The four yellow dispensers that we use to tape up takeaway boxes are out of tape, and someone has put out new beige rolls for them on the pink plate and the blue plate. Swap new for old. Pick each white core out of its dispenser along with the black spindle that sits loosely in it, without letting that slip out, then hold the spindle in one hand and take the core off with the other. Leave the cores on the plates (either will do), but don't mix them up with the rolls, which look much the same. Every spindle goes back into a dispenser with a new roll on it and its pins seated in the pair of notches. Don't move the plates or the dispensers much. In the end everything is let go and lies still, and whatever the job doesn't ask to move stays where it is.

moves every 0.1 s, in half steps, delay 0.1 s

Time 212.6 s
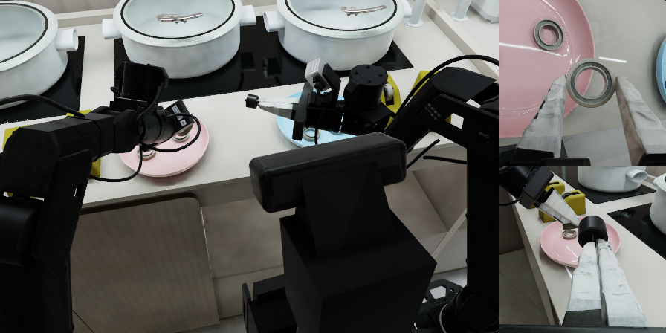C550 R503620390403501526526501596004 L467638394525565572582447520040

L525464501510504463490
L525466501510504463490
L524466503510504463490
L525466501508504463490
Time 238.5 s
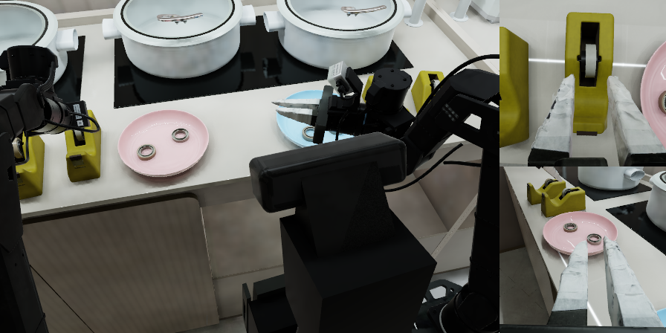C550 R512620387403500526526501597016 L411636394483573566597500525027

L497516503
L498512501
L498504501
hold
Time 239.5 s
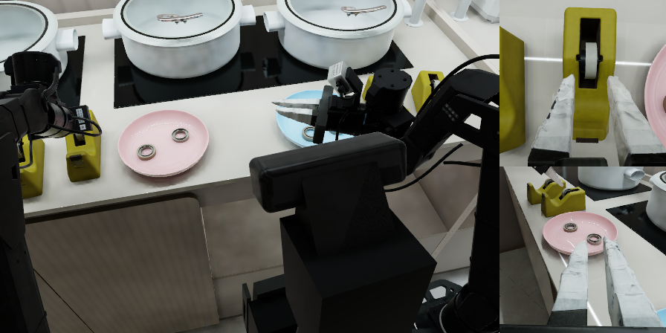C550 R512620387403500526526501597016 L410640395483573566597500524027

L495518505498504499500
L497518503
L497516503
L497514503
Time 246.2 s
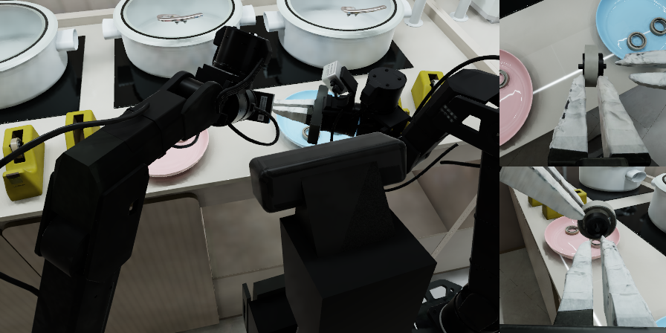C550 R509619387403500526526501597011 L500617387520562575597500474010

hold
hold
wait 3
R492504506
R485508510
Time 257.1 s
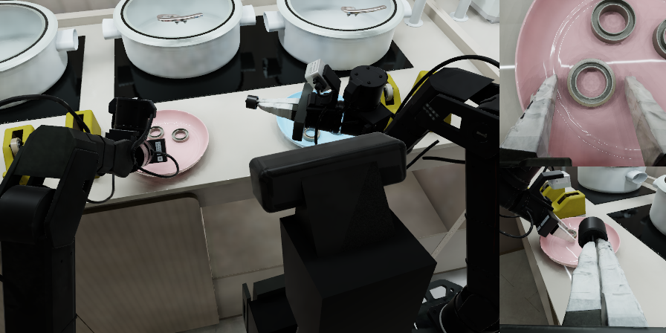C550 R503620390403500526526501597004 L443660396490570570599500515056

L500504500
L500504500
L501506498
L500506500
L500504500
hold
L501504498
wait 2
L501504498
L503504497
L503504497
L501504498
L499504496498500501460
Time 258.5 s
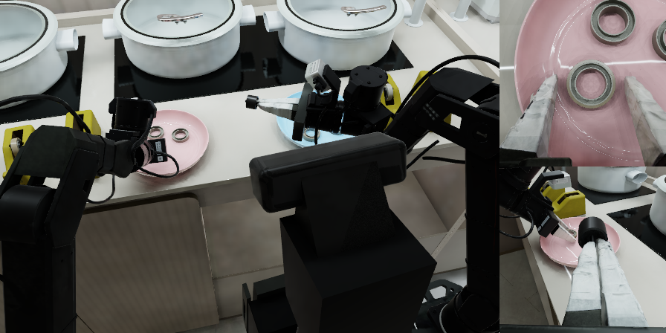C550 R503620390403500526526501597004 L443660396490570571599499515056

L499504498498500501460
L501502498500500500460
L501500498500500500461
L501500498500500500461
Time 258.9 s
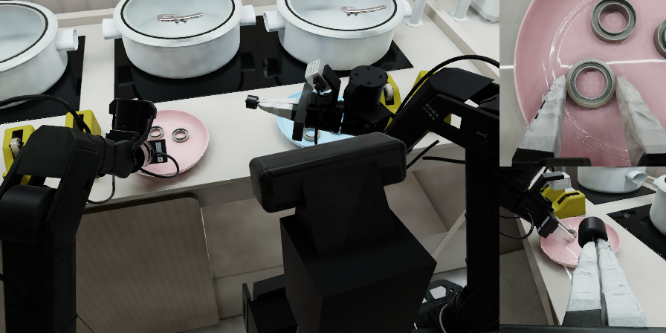C550 R503620390403500526526501597004 L443660396490570571599500515040

L501500498498500499461
hold
hold
hold
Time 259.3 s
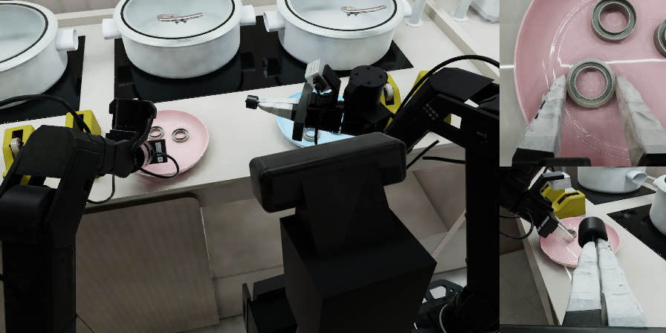C550 R503620390403500526526501597004 L443660396490570570599500515040

hold
L500472500501500496490
L498444501503500490490
L498420506506500479490
L497404512510500472490
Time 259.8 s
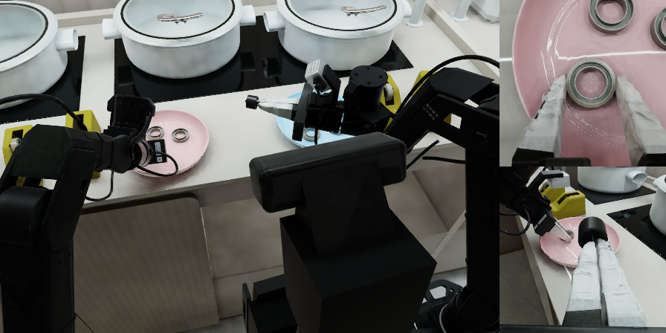C550 R503620390403500526526501597004 L444658394494574567599496514040

L502400513511500468490
L512408510512500464490
L526428510510502463490
L535444508510502463490
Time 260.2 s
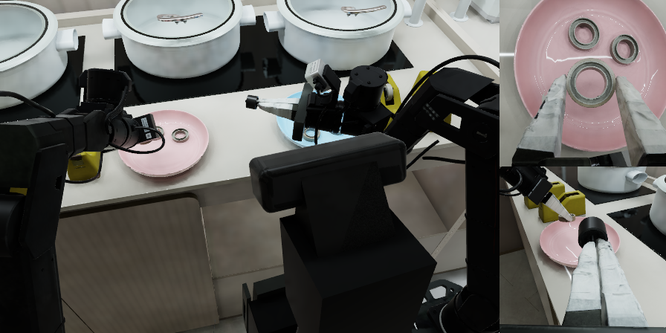C550 R503620390403500526526501597004 L447644395512571569595472513040

L544456506509502461490
L546460505509502461490
L545462502508502463490
L545460504510504463490
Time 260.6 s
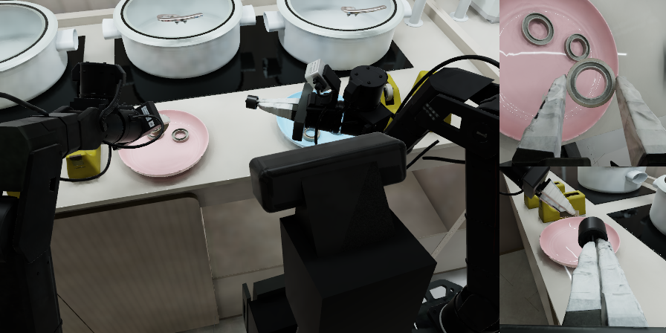C550 R503620390403500526526501597004 L455639395531564570583446512040

L547460503510504463490
L547462503510504463490
L547462503508504463490
L545462502508504463490
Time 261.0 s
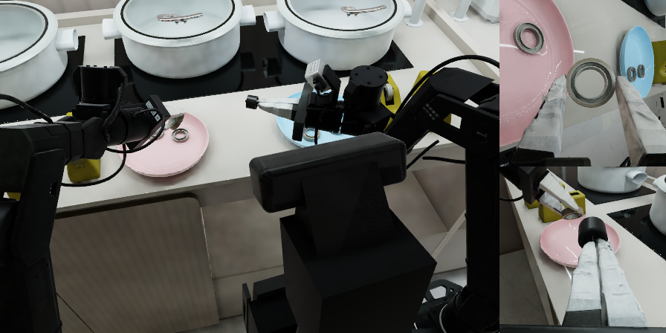C550 R503620390403500526526501597004 L465634395548552571566426509040

L545466502508502463490
L547472503508502463490
L549470502508504463490
L548468501508504463490
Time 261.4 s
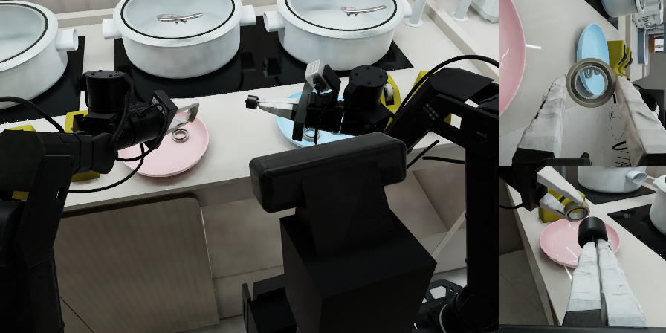C550 R503620390403500526526501597004 L475627395562532572540409506040

L548470499508504463490
L548468499508504463490
L549472497507504467490
L543478496507504475490
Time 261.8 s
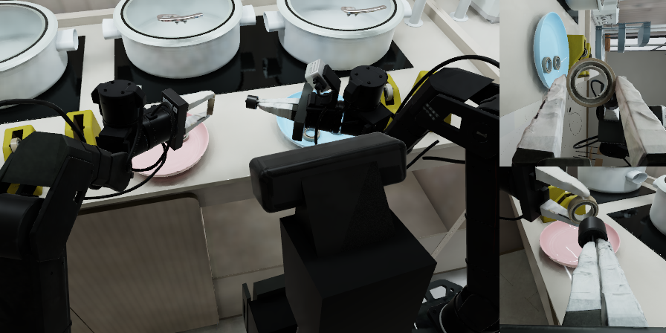C550 R503620390403500526526501597004 L483623394568516571518402505040

L537482496507502481490
L523482498506500485490
L520484497507500490490
L516486496506500493490
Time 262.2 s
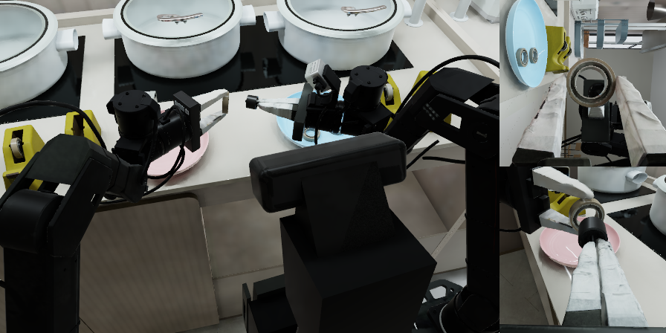C550 R503620390403500526526501597004 L489622394571506570506400503040

L518488495505502495490
L516486496506500493490
L516486496506500493490
L516488494504500495490
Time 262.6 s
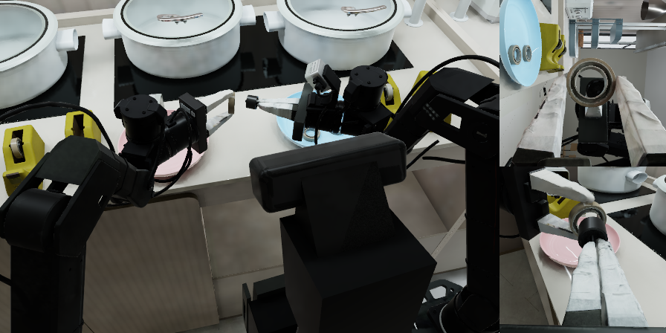C550 R503620390403500526526501597004 L492622393571504570502400502040

L511488497504500495490
L507484498505500497490
L502484501507500498490
L500484500507500498490
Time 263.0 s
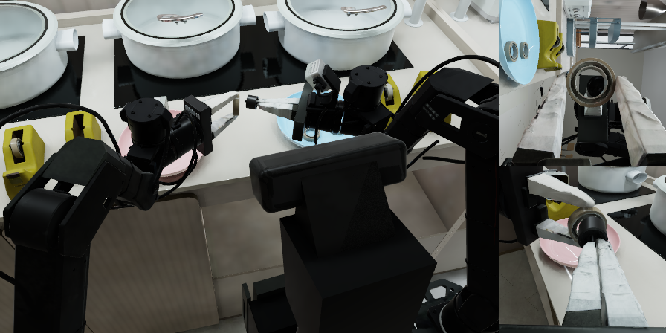C550 R503620390403500526526501597004 L494622392571503570501400503040

L500486500
L500486500
L500490500
L500492500
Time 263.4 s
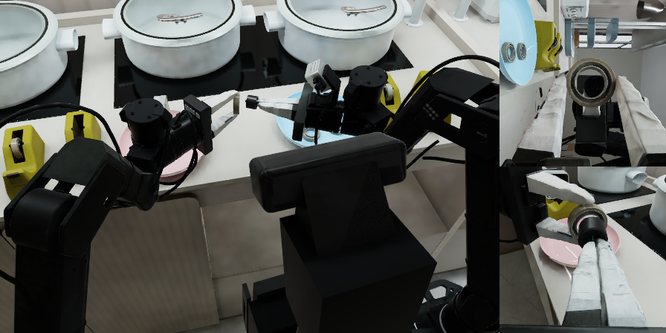C550 R503620390403500526526501597004 L494621392571501570500400501040

L500494500
L500496500
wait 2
L505496497
L510494494
L515494492
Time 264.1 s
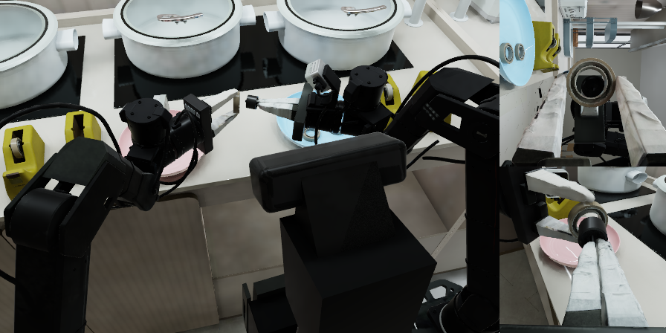C550 R503620390403500526526501597004 L494621392571500571500400500040

L512496493
L512496493
L514500496
L514502496
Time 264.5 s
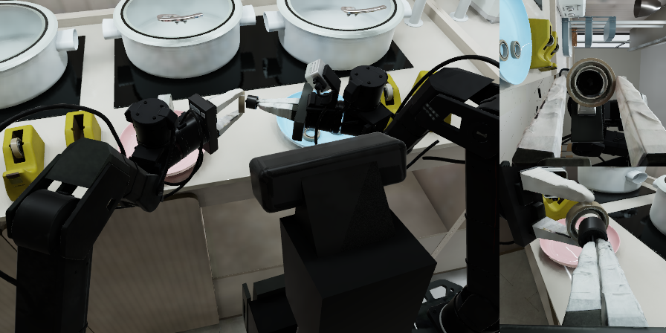C550 R503620390403500526526501597004 L497619391571500571500400500040

L512506503
L507508510
L506506508
L508506509
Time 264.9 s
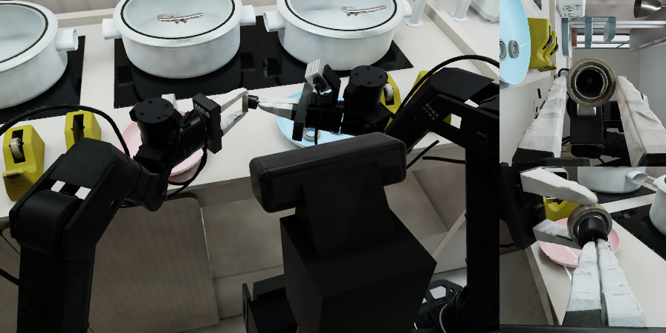C550 R503620390403500526526500597004 L499619392571500571500400500040

L507504512
L506504510498516501490
R497500495 L505504505498530501490
R497500495 L501504504500534500490
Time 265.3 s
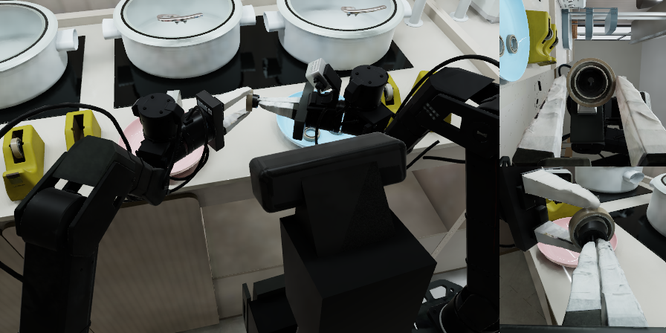C550 R503620391404500527527500596004 L500619392577500564500400500040

L500504506500534500490
L499502504500518500490
L499500502
L504498495
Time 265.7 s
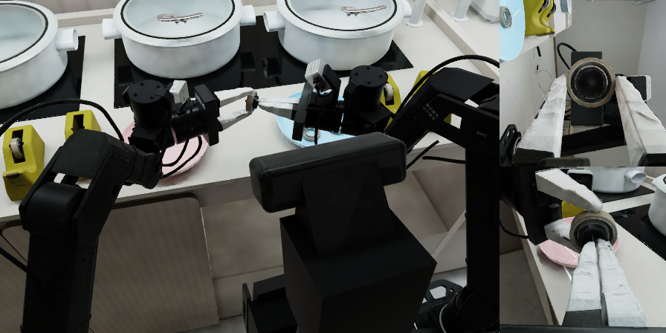C550 R503620390404500527527501596004 L501619392588500548500400500040

L504496495
L503498497
hold
hold
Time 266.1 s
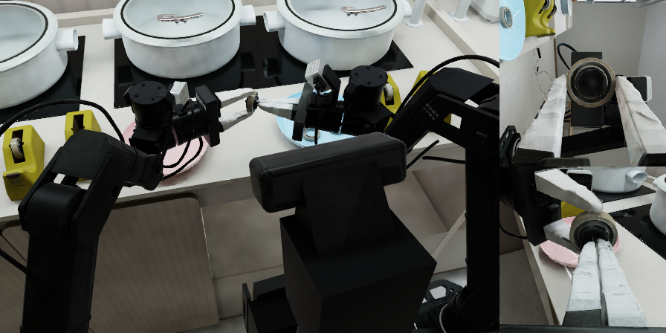C550 R503620390403500526526501597004 L502620391587500549500400500040

hold
L500500500500500500517
L500500500500500500517
L500500500500500500514
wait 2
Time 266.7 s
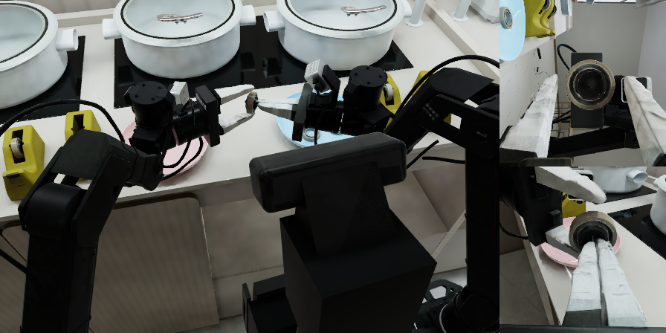C550 R503620390403500526526501597004 L502620391587500549500400500055

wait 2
L497502495504500514500
L492502491509498526500
L489494488510498532500
L484486489514498533500
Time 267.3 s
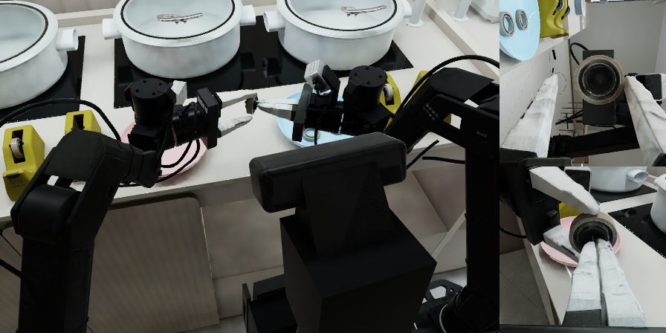C550 R503620390403500526526501597004 L501622390586509550513401497055

L484484489514496533500
L486484490511496534500
L489482488511498534500
L491480489513498535500
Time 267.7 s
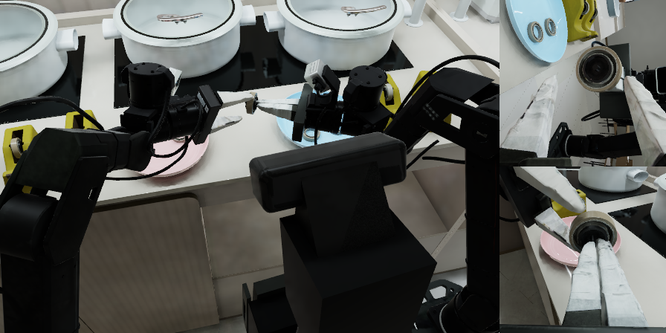C550 R503620390403500526526501597004 L498621388581526553537408489055

L493482490513498535500
L494482490514498533500
L494482490514498533500
L497484489511498534500
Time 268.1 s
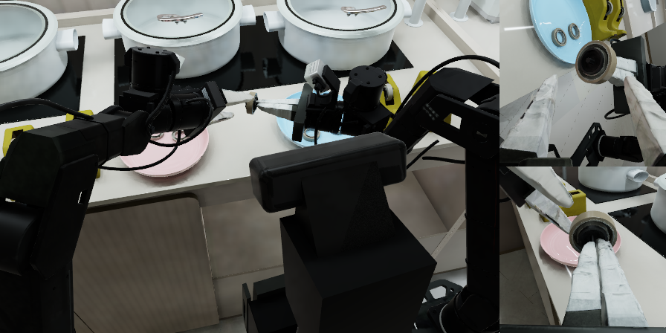C550 R503620390403500526526501597004 L496619387571541557559421482055

L499482487511500534472
L503482488513500535472
L503484490513498535483
L505486491513500535500
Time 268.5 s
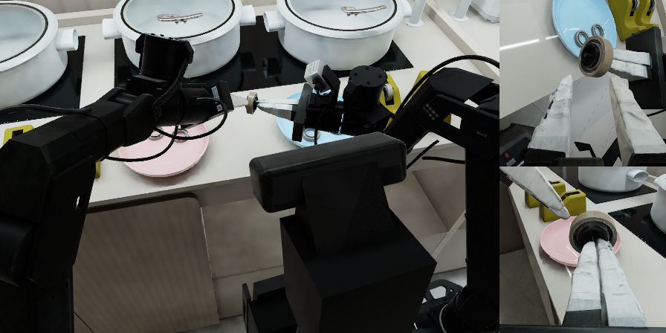C550 R503620390403500526526501597004 L495617385556554563579444477028

L507488491513500535500
L509488492511498534500
L512492493511500534500
L514494496513500535500
